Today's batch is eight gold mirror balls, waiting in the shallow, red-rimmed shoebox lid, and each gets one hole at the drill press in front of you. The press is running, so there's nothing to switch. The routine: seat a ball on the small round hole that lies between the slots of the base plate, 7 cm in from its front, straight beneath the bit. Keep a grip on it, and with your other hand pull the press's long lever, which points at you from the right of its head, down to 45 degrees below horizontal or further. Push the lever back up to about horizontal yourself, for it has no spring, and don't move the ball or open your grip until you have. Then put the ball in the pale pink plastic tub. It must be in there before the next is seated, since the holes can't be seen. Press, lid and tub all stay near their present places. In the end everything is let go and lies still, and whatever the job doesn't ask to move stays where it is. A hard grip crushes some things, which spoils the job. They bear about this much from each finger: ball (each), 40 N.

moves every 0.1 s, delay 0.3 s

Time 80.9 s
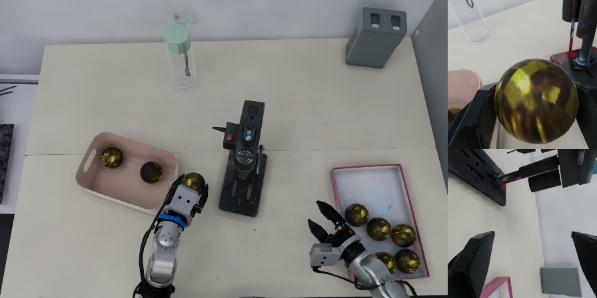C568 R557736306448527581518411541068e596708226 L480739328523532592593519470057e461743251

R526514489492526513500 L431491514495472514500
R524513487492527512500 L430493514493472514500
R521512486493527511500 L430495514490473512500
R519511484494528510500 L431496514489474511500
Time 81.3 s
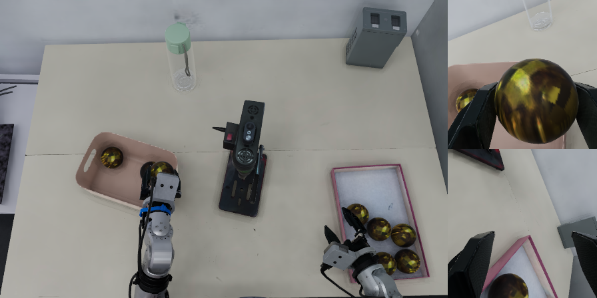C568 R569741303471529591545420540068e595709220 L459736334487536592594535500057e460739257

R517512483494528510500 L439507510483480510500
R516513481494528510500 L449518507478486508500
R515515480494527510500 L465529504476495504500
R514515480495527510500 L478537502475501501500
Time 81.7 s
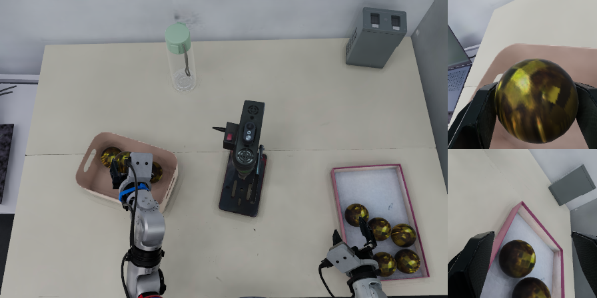C568 R577742299500529596566428522068e592713215 L436737339456547577585549518057e457730266

R514515480496526510500 L485537501480504498500
R513516479496526510500 L488534502485504496500
R512515480497526510500 L491525504491503496500
R511515480498526510500 L494517506495503496500
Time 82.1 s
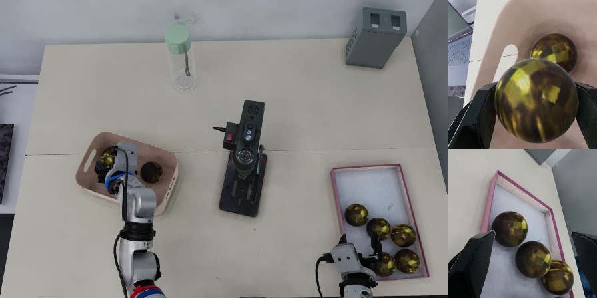C568 R583744294530531590577437496068e587722213 L427751339452568556583556503057e457721272

R512515480498525509500 L497506507499503498500
R513513480499525508500 L497497507
R513511481501525508500 L498490508504502502500
R512512482501526508500 L499487510505501502500
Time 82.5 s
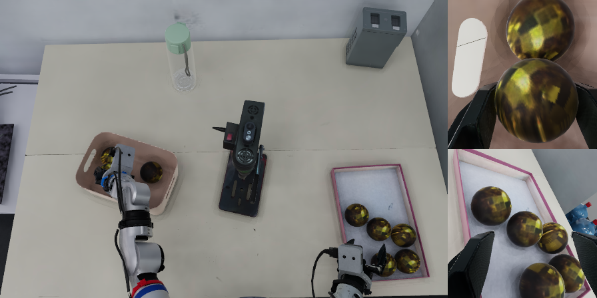C568 R589747289556534575578446467068e579734214 L425761337458577548586550495057e459717276

R511512484501522507500e481513508 L499487510505501502500
R508511486500518506500e485509506 L499488509504501502500
R504509491500511504500 L499491507503501502500
R500507495500507504500 L499493504
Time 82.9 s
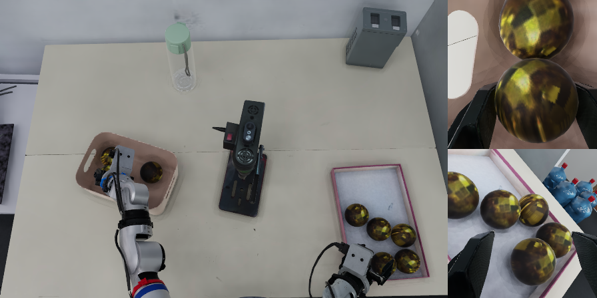C568 R595749283577536553564455438068e569742218 L424761338458576549586551495057e459716276

R497507497499502502500 L499496502
R495506498 L500498501
R494506499499498502500 L500498501
R493506499499497502500
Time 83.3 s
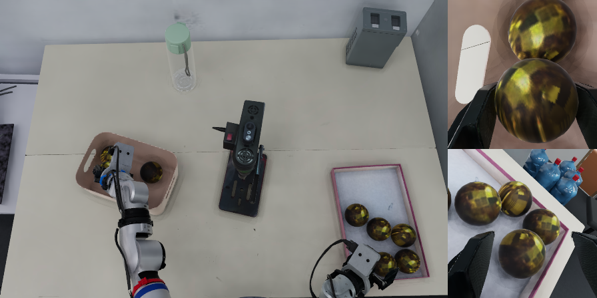C568 R597749281581537545558458431068e566743220 L424760339457575550585552495057e459715277

R493506499498497502500
R493506500498497502500
R495504501
R496503500
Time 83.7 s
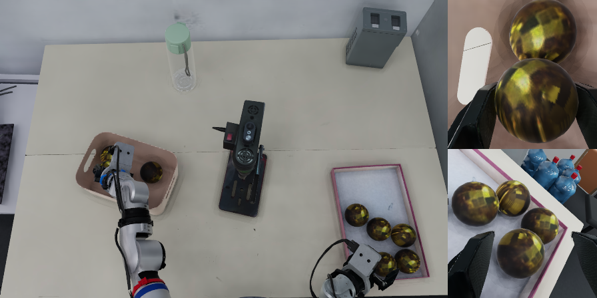C568 R597750281581538545558458431068e566744220 L424759340457575551585552495057e459715277

R497502500
hold
hold
hold
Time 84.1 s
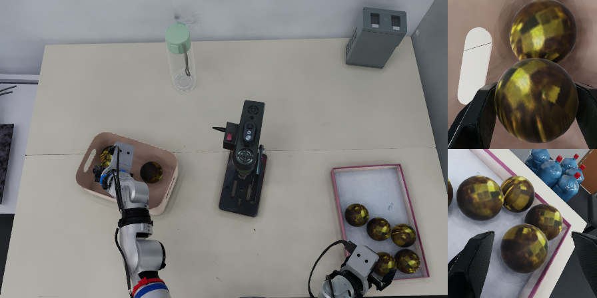C568 R596751281580539546560457432068e566743219 L424759340457575551585552495057e459715277

hold
R503505501498500504500 L500500500500500500514
R506510501496501507500 L500500500500500500512
R512518501492502512500 L500500500500500500507
R515525500489502515500
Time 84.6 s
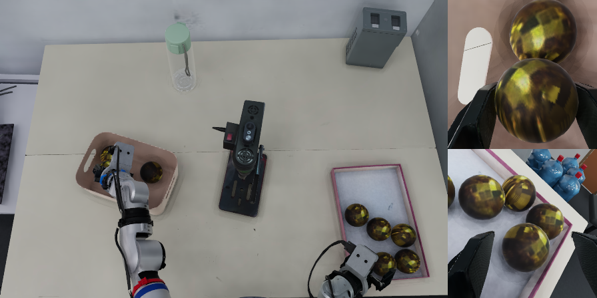C568 R596751281579540547561458433068e566744220 L424759340457575551585552495060e459715277

R516527499490502513500 L502491500503500502500
R515526498492501510500 L504481501506499503500
R512520499495501506500 L509467502513498504500
R511516499497501504500 L514459503518497503500
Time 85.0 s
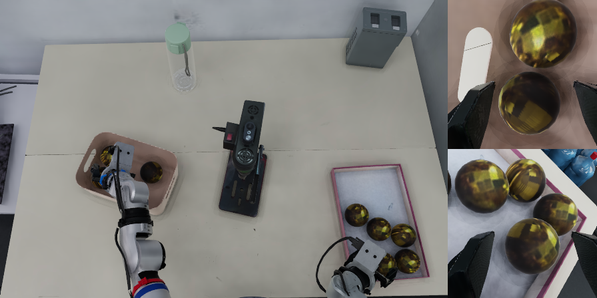C568 R600758282572556541566463435068e566744223 L424758339456574551584553496067e458716275

R508510499e509495496 L514457502522496502500
R506504499 L513458502524495500500
R502501500 L511468501521496498500
L507474500518497498500
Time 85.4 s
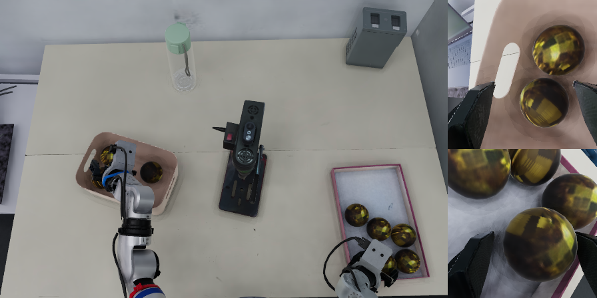C568 R603764281568562539568465436068e568744224 L426745340449559562580560509067e456722272

R502500499 L502483499512498498500
R503500499 L500490499508498499500
R503500499 L499497499504499499500
R502500499
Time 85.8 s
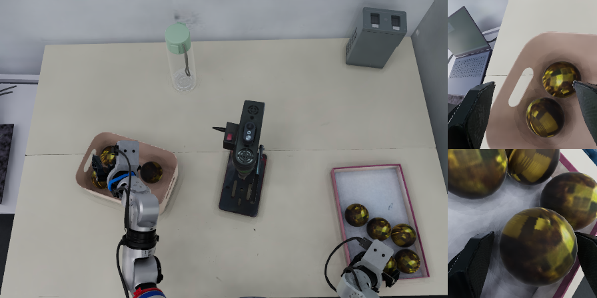C568 R603764281568562539568465436068e569743223 L430735341448546572581554523067e457726270

L499502499
L499502499
L499502499
L499502499
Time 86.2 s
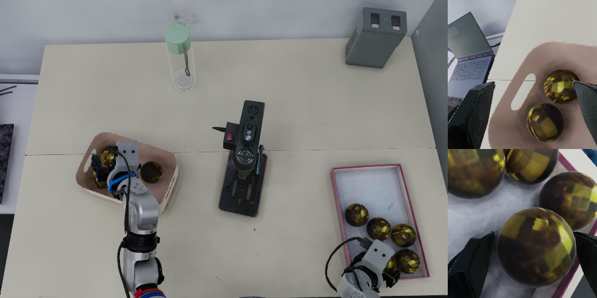C568 R603764281568562538568464436068e570743223 L430734341448543574580554526067e457727269

hold
hold
hold
hold
